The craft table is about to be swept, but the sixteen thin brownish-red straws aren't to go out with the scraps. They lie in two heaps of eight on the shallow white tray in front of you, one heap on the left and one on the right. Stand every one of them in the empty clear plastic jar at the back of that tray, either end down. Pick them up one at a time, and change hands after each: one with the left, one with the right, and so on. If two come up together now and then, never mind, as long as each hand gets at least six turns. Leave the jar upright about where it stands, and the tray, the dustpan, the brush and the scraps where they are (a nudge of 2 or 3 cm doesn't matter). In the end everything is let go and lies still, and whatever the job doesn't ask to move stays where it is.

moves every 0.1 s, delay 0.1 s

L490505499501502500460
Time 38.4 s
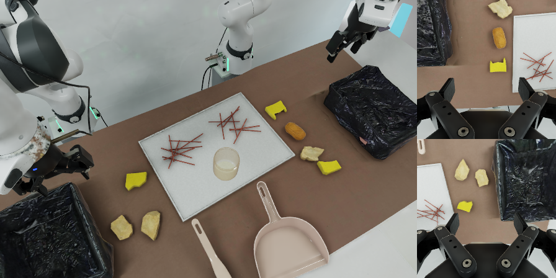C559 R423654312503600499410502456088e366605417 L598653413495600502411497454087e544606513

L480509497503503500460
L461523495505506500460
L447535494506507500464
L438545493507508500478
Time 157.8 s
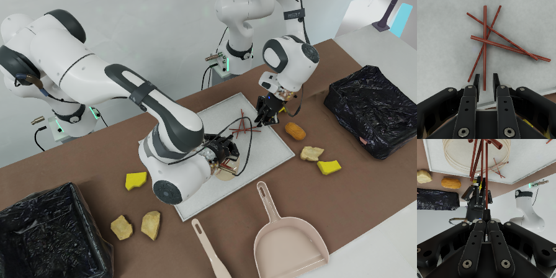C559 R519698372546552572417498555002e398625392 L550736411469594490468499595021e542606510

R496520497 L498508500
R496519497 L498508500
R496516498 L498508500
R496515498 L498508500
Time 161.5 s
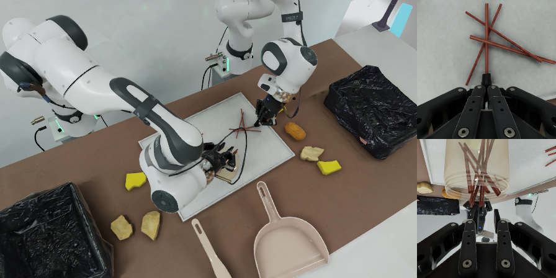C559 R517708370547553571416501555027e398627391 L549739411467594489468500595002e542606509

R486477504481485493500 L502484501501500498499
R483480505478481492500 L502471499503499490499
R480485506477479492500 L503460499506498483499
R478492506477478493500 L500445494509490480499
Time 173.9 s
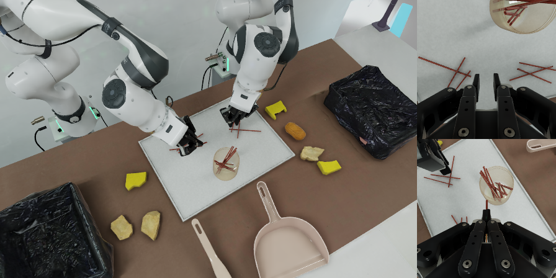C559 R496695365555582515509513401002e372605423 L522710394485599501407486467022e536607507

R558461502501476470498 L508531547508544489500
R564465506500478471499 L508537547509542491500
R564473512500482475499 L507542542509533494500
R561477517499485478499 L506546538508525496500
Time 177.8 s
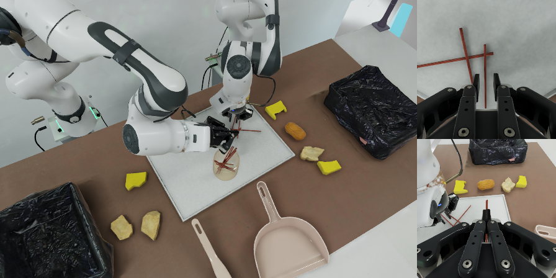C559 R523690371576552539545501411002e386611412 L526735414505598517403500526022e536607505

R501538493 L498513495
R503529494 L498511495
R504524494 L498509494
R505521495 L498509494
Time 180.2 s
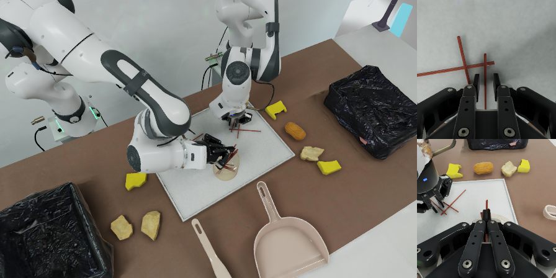C559 R521709368577552538545500410002e391615406 L526740413504598517403500525022e537608501

hold
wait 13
R499500501499500500526 L499502500500500500478
R499500501499500500526 L499502500500500500478
R499500501499500500525 L499502500500500500480
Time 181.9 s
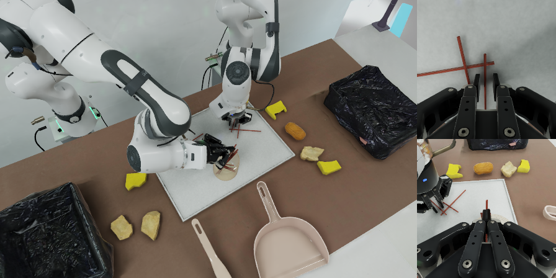C559 R521709368577551538545500410008e391615406 L525740413504598517403500526013e537608501

R499500501499500500512 L501502501501500500495
L502502501
L502502501
L502502501
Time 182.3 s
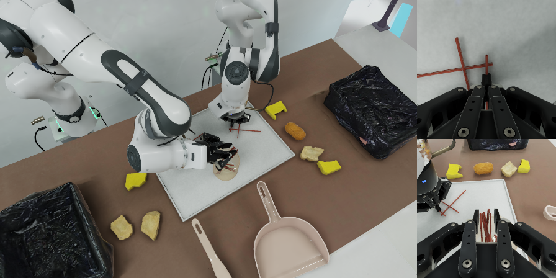C559 R521709368577552538544500410027e391615406 L525740413505599517403500526002e537608501

L502502501
L502502501
L502502501
L502502501
R497493502503503505500 L502502501
R496487504506506509500 L502502501
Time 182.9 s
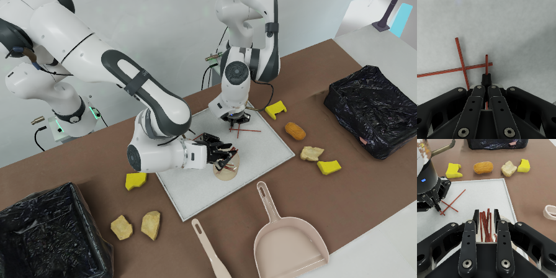C559 R521709368577552538544500410027e391615407 L525740413505599517403500526002e537608501

R491480509513515520500 L502495501499500500498
R488477513516520526500 L502489500498500501498
R489480513514518523500 L502489500
R486484514514522524500 L502478498491500503498
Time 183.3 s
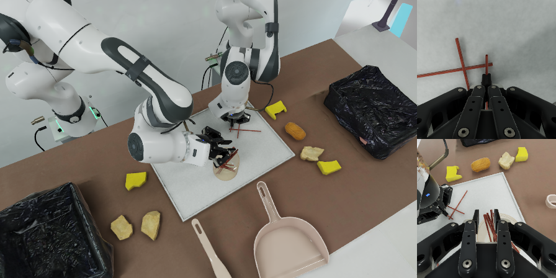C559 R520705370572560535531517406027e389613410 L525740413505599516403500526002e536608501

R486492509511518520500 L502478499491500503498
R484497509513522523500 L503468500485500505498
R487499506511519519500 L504471507488500504498
R486500507512524522500 L507461507483502507498
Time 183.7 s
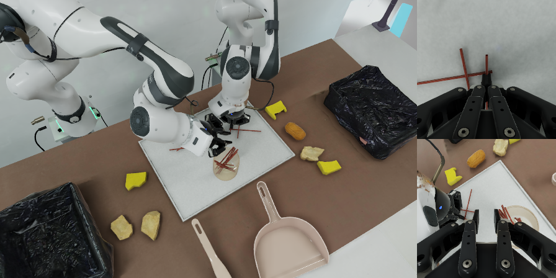C559 R518701374565570530507533406027e385610415 L524737408502600508403500525002e536608504

R488500506509520518500 L508466510487502505498
R486500508510525521500 L509458507482504507498
R487500506508521518500 L508466509486503505498
R485501507508526520500 L507458503483506509498
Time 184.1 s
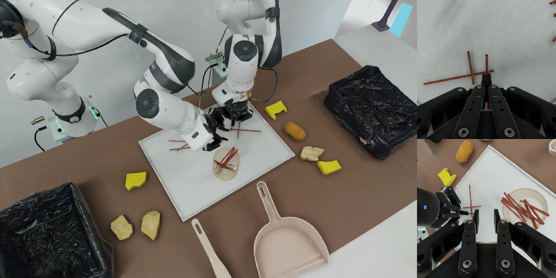C559 R515701377556579525480542411027e384609417 L525730406497600494404499527002e534606513

R487501505506523517500 L505467506488505507498
R484503508508528520500 L505458499485508510498
R486503506506523516500 L503467502488507508498
R483504508506528519500 L503459493487512510498
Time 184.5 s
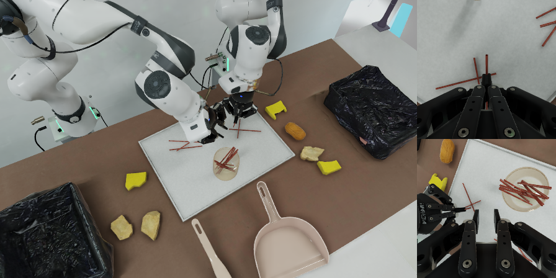C559 R513701380547586518452542423027e382608419 L526721403489598483406495533002e534605521

R485504504504523516500 L501467498490509508498
R482505507505532520500 L501458489489513511498
R482506508504536521500 L499451479488518514498
R484505506503533518500 L497457484490515512498
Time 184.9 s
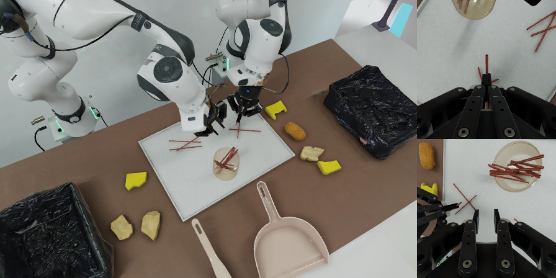C559 R509703383536592512427536442027e382608421 L528714399480595476410492543002e536605523

R485505507501538519500 L497454478490518514498
R484508507499544521500 L492455471488521516498
R483510507497549522500 L489453462485525518498
R489508504497538517500 L491464468488519514498
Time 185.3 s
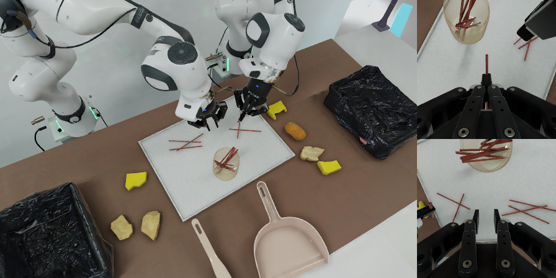C559 R503706389518598502403518481027e382608422 L528702391461588472422486561002e539605521

R492512504494540516500 L489467462486519514498
R492518502492544517500 L484466458484521516498
R491526504488551518500 L478463451480523518498
R492531506485553517500 L476462446478523519498
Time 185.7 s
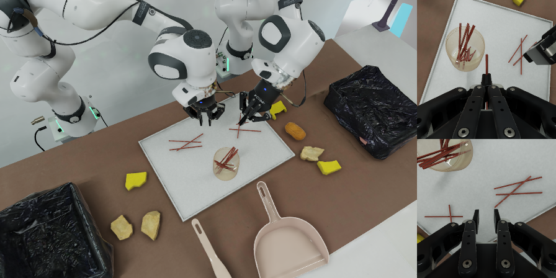C559 R498709393503600494402504517027e384608423 L526696383447580471435485575002e541606513

R493537507482550515500 L469465442477522518498
R494541505481547514500 L463467441477520517498
R495544502483537510500 L458472445480516514498
R497546498485529508500 L457474450482513512498
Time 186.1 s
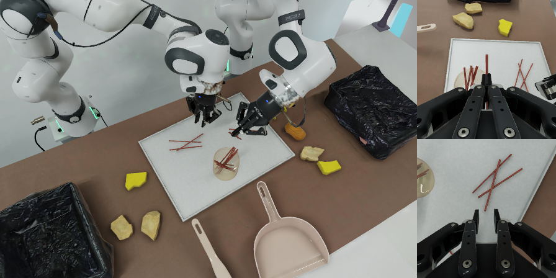C559 R492721401481597483424496565027e393612424 L517691366428563470455491589002e542610498

R500540493489518505500 L462476462486509509498
R501532490492510504500 L468476472488506507498
R504518487494506502500 L480474483491504506498
R506508485494504500500 L490473490492502505498
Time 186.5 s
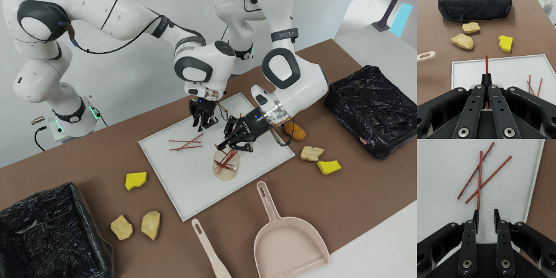C559 R490731403474595482433496574027e399615423 L508692357424558472462495592002e541613488

R507503485494503500500 L496473494492501505498
R507501486494503500500 L498473496493501505498
R507501487494502500500 L498474496493501505498
R507501487494502500500 L498474497493501504498
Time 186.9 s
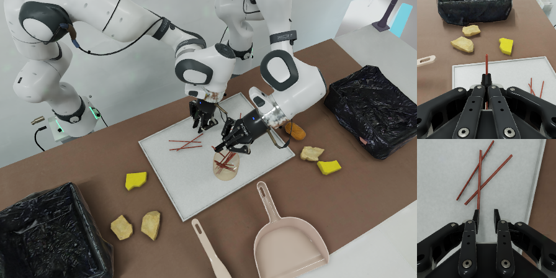C559 R490732402474595481434497575027e400616423 L506691356423558471462496593002e541614487

R506502490496502500500 L499478499494501504498
R505503493 L501484502496501502498
R503502496 L502490504
R502501498 L502494504
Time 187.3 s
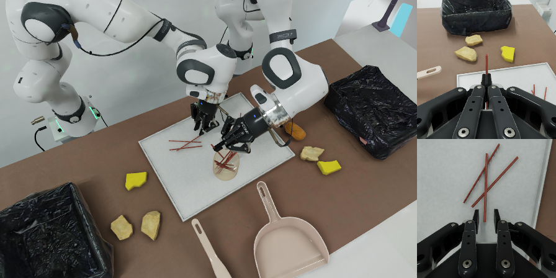C559 R492733399474594478435500576027e401616423 L506687354421554469463500593002e541614487

L500497504
R499499501 L499501503
R497498501 L499503503
R497498501 L499503503
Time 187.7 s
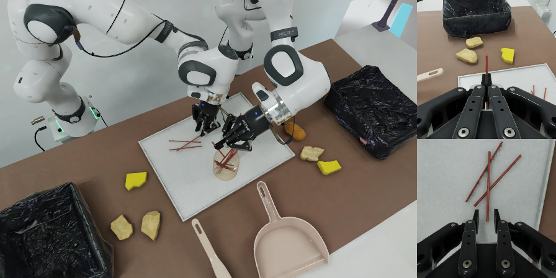C559 R493733399474594478435500576027e402617423 L506685355421553469464500593002e541613488

R497498500 L499503503
R498498500 L499501502
R498498500
R499498500
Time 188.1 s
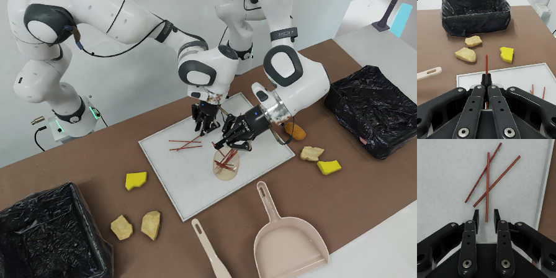C559 R492733399474594478435500576027e402617423 L506685355421553469464500593002e541613488

R499498500
hold
hold
hold
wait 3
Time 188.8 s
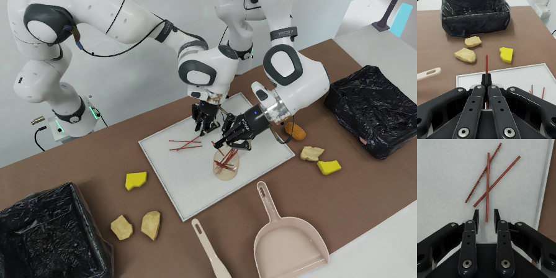C559 R492733399474594478435500576027e402617423 L506685356421553469464500593002e541613489

hold
hold
hold
R499501501
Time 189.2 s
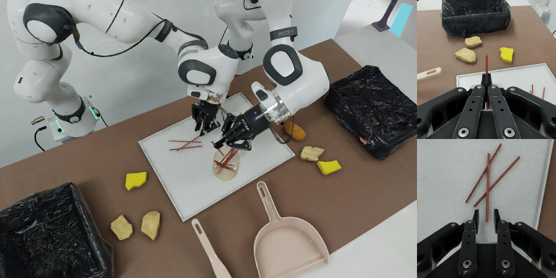C559 R492732399474594478435500576027e402617423 L506685355421553469464500593002e541613489

R499501501
R498506501500502500500 L502508500
R498510501500504500500 L503515500501500498498
R498513501500504500500 L505524500501500497498
R499516500501503500500 L507531500501500497498
R501516500 L507536499501500497498
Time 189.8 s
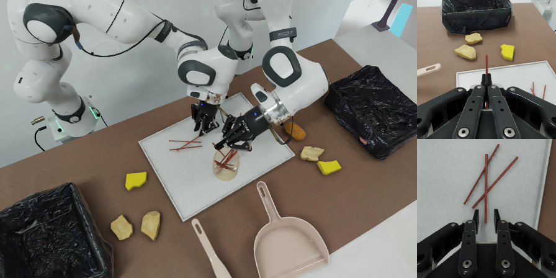C559 R491733399473594478437500578027e402617423 L507688356422554469463500593002e541613489

R503517500 L508539498
R505516500 L507538497
R506515500 L507534496
R506513500 L506526495
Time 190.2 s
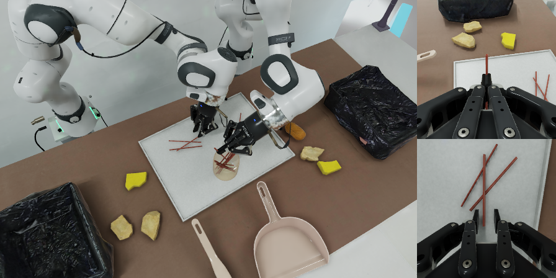C559 R490735399472593478437500578027e402617423 L508699358424557469462500593002e541614487

R506512500 L506521494
R506511500 L506517494
R505511500 L505515494
R505511500 L505513494
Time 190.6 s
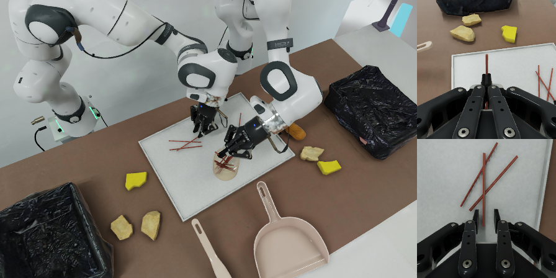C559 R491736399472593478437499578027e403617423 L509705358424557469463500593002e541615485

R505511500 L504512494
R506511500 L504512494
R506511500 L504512494
R505510499 L504511494
